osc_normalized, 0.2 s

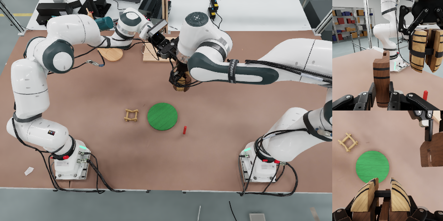R 261 -79 369, 8 9 -99, 72 -69 -1, 83. L 418 -64 339, -62 -74 -27, -77 64 -1, 26. Camera -281 -27 1123, 44 2 -90, 2 -100 -1

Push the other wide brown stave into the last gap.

[0.000, 0.000, 0.000, 0.000, 0.000, 0.000, 0.02, -0.056, 0.090, 0.052, 0.001, -0.001, -0.005, 1.00]
